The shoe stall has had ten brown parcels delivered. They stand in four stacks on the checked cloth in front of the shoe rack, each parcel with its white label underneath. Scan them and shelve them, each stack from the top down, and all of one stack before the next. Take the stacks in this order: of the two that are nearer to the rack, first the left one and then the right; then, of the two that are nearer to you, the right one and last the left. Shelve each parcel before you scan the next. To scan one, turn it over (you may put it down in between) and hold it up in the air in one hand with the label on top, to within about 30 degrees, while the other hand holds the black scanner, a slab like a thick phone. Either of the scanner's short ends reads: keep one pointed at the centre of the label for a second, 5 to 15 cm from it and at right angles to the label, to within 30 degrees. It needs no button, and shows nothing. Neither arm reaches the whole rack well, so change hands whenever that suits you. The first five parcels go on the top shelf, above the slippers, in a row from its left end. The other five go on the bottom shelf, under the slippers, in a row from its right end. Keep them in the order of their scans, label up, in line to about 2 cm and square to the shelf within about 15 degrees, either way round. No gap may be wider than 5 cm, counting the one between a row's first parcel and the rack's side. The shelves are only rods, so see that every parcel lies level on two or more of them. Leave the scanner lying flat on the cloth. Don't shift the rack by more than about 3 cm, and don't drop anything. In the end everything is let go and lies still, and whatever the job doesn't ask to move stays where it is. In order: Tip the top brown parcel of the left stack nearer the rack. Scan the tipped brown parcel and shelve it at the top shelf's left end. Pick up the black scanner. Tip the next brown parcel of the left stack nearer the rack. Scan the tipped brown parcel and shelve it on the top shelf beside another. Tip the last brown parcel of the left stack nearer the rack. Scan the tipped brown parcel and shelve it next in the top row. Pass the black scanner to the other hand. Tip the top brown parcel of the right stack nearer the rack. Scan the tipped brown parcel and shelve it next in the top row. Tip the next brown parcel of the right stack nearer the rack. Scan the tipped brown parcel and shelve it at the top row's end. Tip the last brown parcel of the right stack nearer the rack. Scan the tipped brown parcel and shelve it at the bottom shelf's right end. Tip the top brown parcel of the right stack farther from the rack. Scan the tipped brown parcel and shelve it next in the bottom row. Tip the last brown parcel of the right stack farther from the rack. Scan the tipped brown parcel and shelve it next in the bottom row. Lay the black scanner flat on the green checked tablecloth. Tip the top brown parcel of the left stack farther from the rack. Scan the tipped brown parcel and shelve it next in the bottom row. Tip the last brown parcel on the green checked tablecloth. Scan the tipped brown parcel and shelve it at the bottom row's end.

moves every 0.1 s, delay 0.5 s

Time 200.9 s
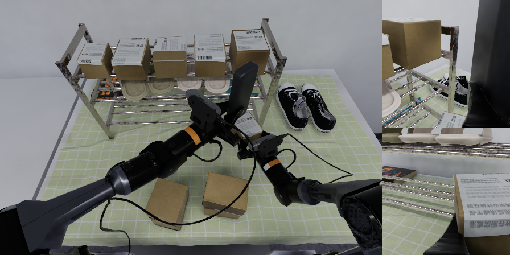C555 R542650355465514593593498536066 L522601337577500564564499423024

R501508532503512501490 L464510491501495499490
R494503535505515501490 L463511489501495499490
R493500529505513500490 L470510491501496500490
R496500528505512500490 L478508494501497500490
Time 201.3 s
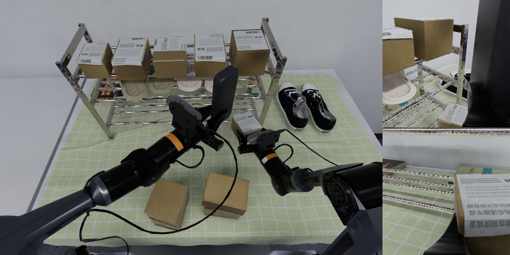C555 R545657364469518593595499531066 L512602334574500567567499426024

R498500526505511500490 L484506497
R499500525505510501490 L488505498
R500499520504508501490 L491504499501498500490
R499500515503505500490 L495503501
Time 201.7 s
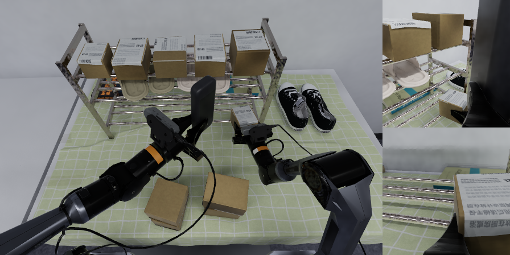C555 R544660375483515597598499517066 L500605330571499571571499429024

R499502512503503499490 L497502502
R499502510502502499490 L498502502
R500502508 L499502502
R499503507501501500490 L499502502
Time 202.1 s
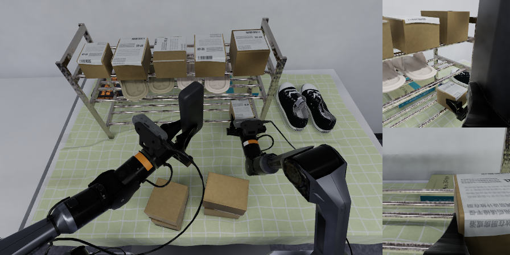C555 R544662383494511599600500506066 L496606329570499572572500430024

R499503505 L499502502
R500505504 L500502502
R500508503 L500502501
R500507501 L500502501
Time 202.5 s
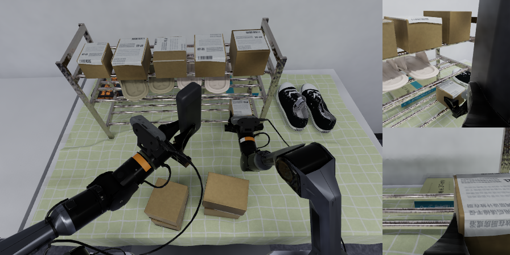C555 R543662387497508600600499503066 L495606329569499573573500431024

R499506500 L500502501
R499506499
R499506499
R499506499
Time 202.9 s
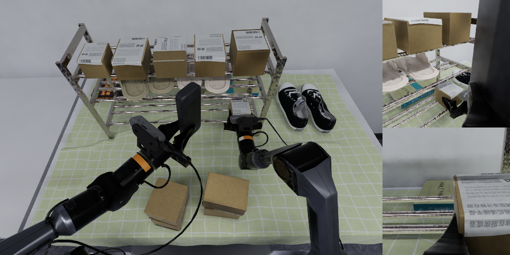C555 R543663389498506600600499502066 L495606329569498573573500431024

R499506499
R499505499
R499505499
R499505499
R499505499
R499504499
R500504499
R500504499
R499504499
R500504499
R500503499
R500503500
R500503500
R500503500
R500502500
R500502500
R500502500
R500502500
R500502500
hold
R500501500499500500514
R500500500499500500514
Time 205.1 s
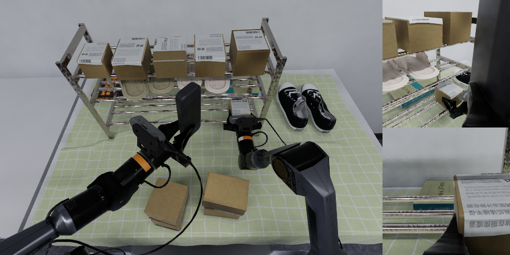C555 R543663389498506600600499502066 L495607329569498573573500431024

R500499500500501500510
R501490501504501500500
R501483502506501500500
R502484502506501501500
R501486502505501501500
R500489502503501501500
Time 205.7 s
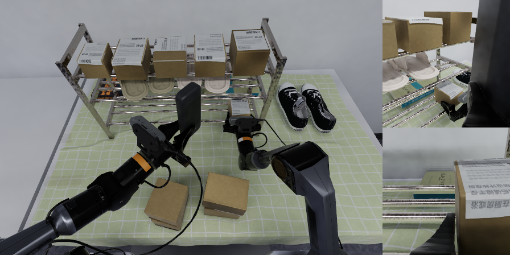C555 R543669388497513599600498503079 L495607329569498573573500431024

R500492501
R500495501
hold
hold
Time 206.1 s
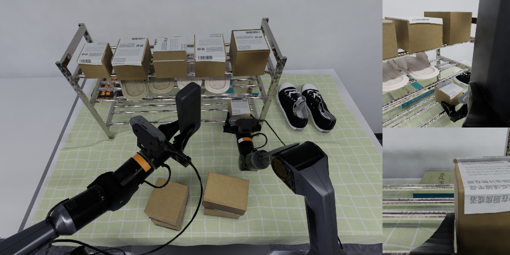C555 R543667388497510599600498503079 L495607329569498573573500431024

hold
hold
hold
R500501497498499499500
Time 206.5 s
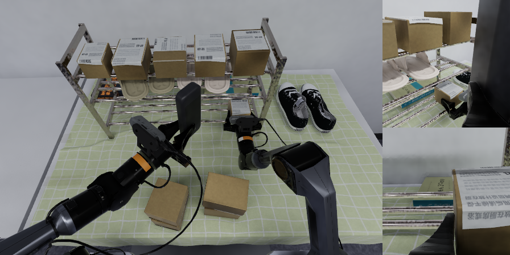C555 R543665389498508600600499502079 L495607329569498573573500431024

R500501494496499499500
R500501484491497499500
R500503475486496498500
R500502467482492497500
R498499464481489497500
R497496465481486496500
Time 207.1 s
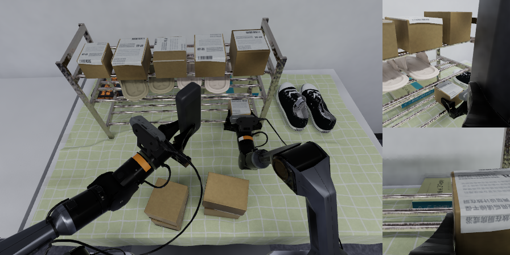C555 R543663388498508600600500502079 L495607329569498573573500431024

R500494468481485495500
R505498471481487491500
R508502472481490488500
R510507470480491485500
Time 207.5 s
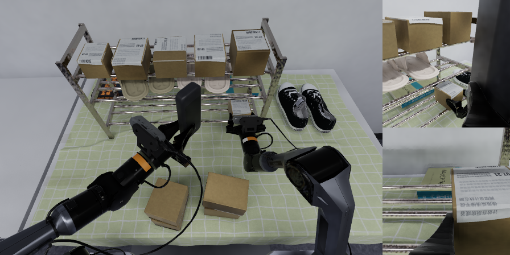C555 R543661379492524597600500509079 L495607329569498573573500431024

R511510469480492483500
R509510465481490483521
R506508463482488484521
R502504460482487487510
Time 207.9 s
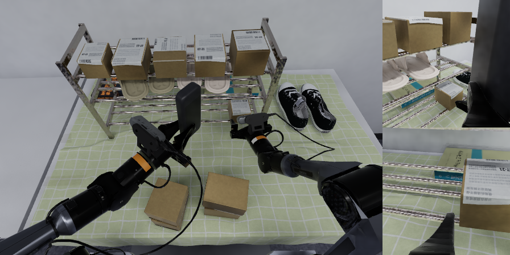C555 R543656371480542589597497523079 L495607329569498573573500431024

R499503457483484488500
R496500456484482490500
R492498455486481493500
R494499468490487496500
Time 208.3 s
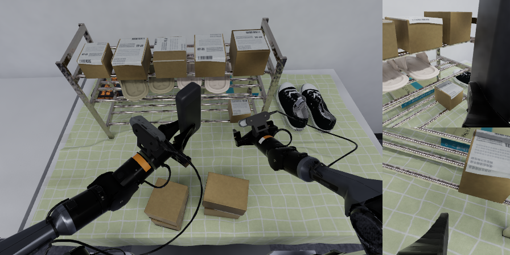C555 R544657360480561576593487535099 L495607329569498573573500431024

R494498468491486497500
R492496465491485498500
R493496470492487498500
R492495467492485499500
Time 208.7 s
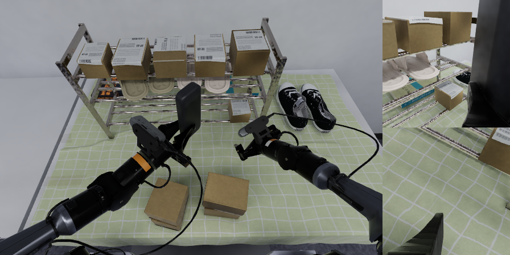C555 R542656346474575560582485555099 L495607329569498573573500431024

R491493464492483499500
R492494469494486499500
R491493467494485500500
R490491463494483501500
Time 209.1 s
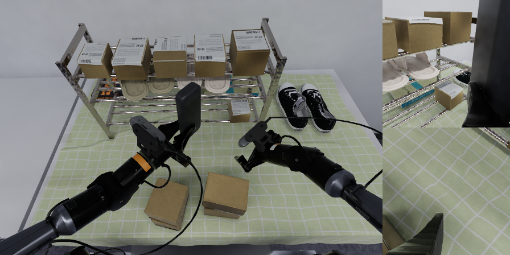C555 R540653336467581549572488568099 L495607329569498573573500431024

R491493468495485501500
R492491466495484501500
R492490466495484502500
R493491468496485502500
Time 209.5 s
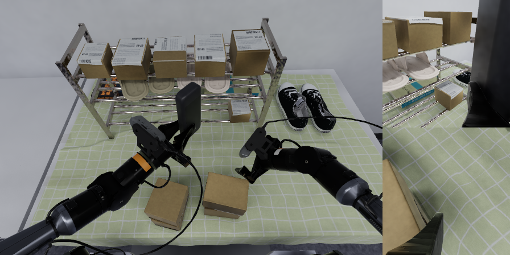C555 R537650326461583539561492579099 L495607329569498573573500431024

R494492471496486502500
R495494475497488502500
R496495478497490501500
R497496481497491501500
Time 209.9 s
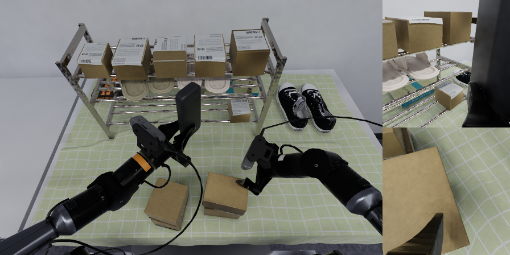C555 R533646315453584528545495589099 L495607329569498573573500431024

R497497484497493501500
R497497488498494501500
R498497489498495501500
R498498489498495501500
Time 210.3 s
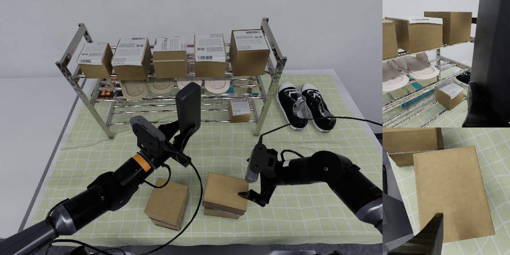C555 R531643307448583520533498595099 L495607329569498573573500431024

R498498489498495501500
R498498489498495501500
R499499491498496501500
R499500494498498501500
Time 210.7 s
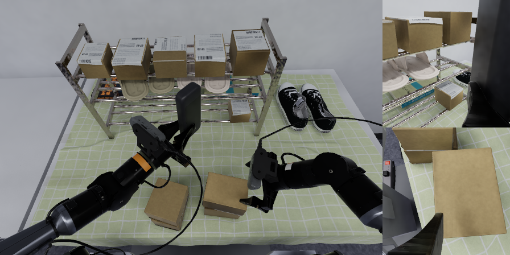C555 R531642303446583516527498596099 L495607329569498573573500431024

R500501496
R500501497
R500502497
R500502497
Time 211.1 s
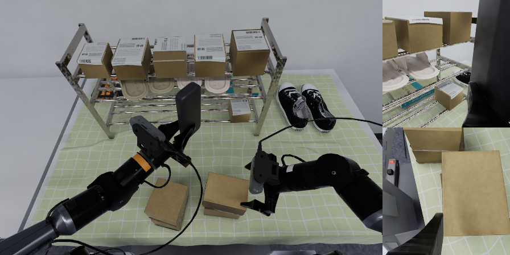C555 R530641301445582514522498597099 L495607329569498573573500431024

R500502497
R500502498
R500502498
R500502499
hold
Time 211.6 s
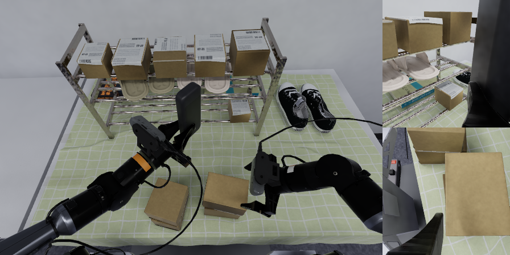C555 R530640300444582514522498598099 L495607329569498573573500431024

hold
R499503500498500497500
R498505500498500495500
R494508501497500489500
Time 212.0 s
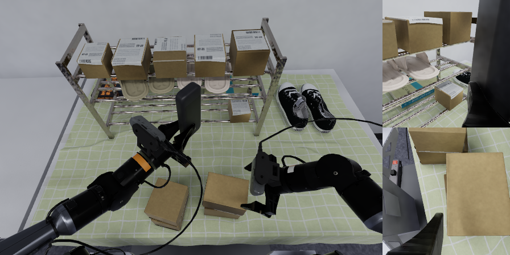C555 R530641300444582513522499598099 L495607329569498573573500431024

R492510503496500484500
R490511506497501481500
R489512508498503480500
R489513508498503480500
R489514508498503480500
R493518506498502481500
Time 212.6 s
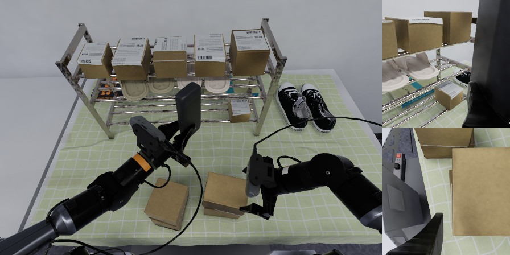C555 R528643298452587507519503598099 L495607329569498573573500431024

R496521505499502483500
R498516504500501488500
R499513504500501491500
R500511504501501493500
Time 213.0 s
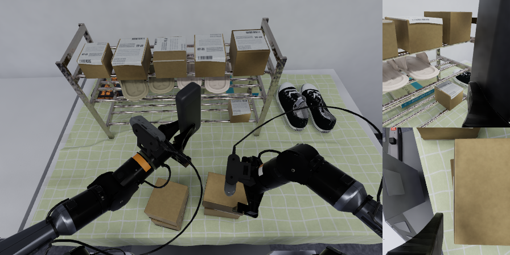C555 R524649300473596503520503598099 L495607329569498573573500431024

R500511503501501494500
R500509503501500495500
R499509503501500495500
R499506503501500497500
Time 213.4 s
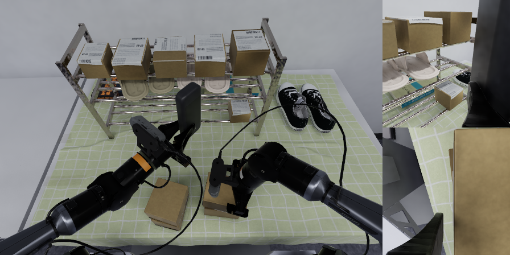C555 R523655300488599499521503598099 L495607329569498573573500431024

R499506504502500497500
R499506504502500497500
R499507504502500496500
R499505504502500498500
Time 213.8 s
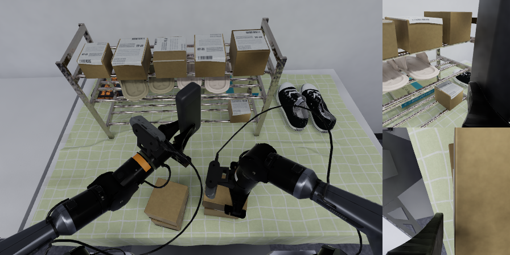C555 R523659300494600498522504598099 L495607329569498573573500431024

R499502504
R498501504
R498501503
R498501503
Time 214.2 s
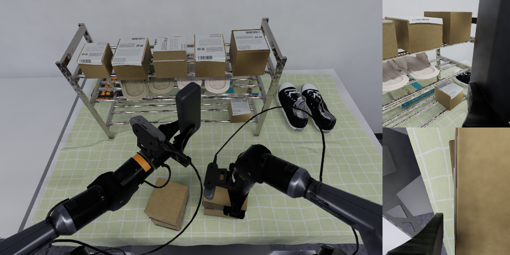C555 R524661300497600497522504598099 L495607329569498573573500431024

R499501504
R499500503
hold
hold
hold
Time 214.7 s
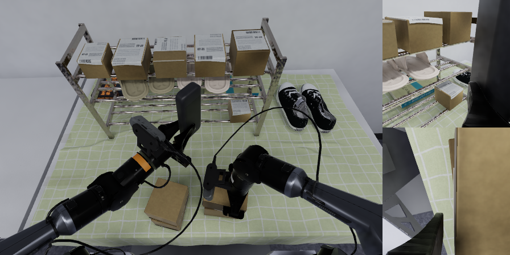C555 R524662300498600497522503598099 L495607329569498573573500431024

hold
R500500500500500500495
R500500500500500500495
R500500500500500500495
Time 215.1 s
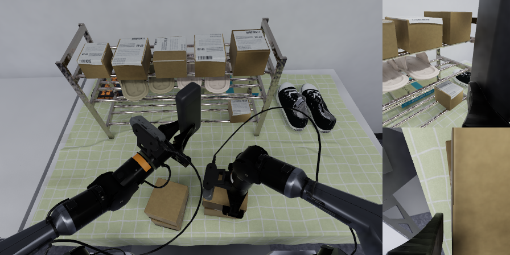C555 R523662300498600498522502598099 L495607329569498573573500431024

R500500500500500500495
R500500500500500500495
R500500500500500500495
R500500500500500500495
R500500500500500500495
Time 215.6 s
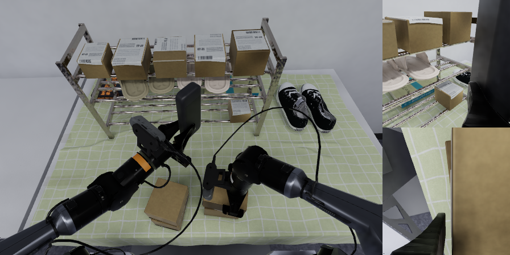C555 R523662300498600499522502598094 L495607329569498573573500431024

R500500499500500500495
R500500499499500500495
R500500499499500500495
R500500499499500500495
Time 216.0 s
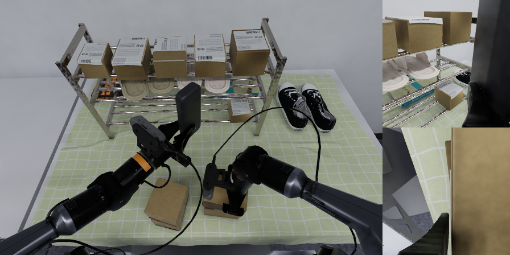C555 R523662301498600499522501598087 L495607329569498573573500431024

R500500499500500500495
R500500499500500500495
R500500499499500500508
R500494500500500501500
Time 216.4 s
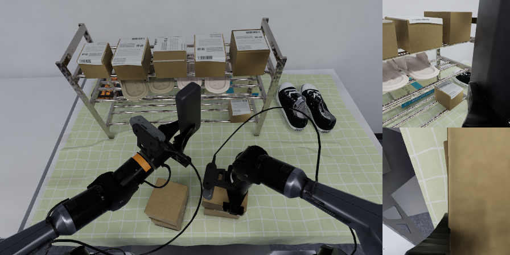C555 R524662301498600499522501598082 L495607329569498573573500431024

R499489500500500503500
R499478501502501508500
R500467502504502513500
R506466508508506515500
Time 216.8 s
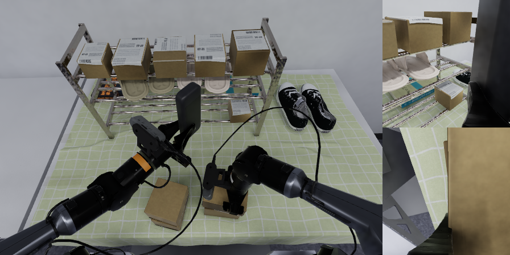C555 R524662301498600499522501598080 L495607329569498573573500431024

R512471512510509515500
R520483515511514513500
R524491518512517511500
R526494518513519510500
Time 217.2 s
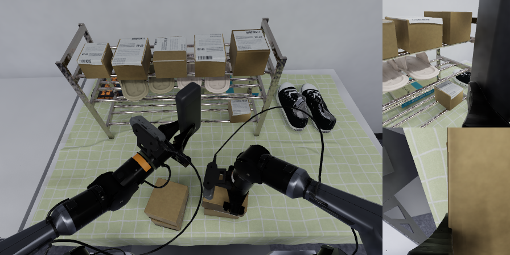C555 R524658300493600499523502597080 L495607329569498573573500431024

R527495518514520510500
R528495519515521510500
R529495519515521509500
R524498527516520509500
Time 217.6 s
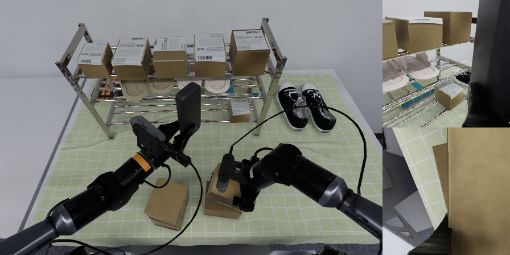C555 R530652303482598510535497594080 L495607329569498573573500431024

R520502534516520509500
R512505542516518509500
R507507547516517509500
R504506543514514507500
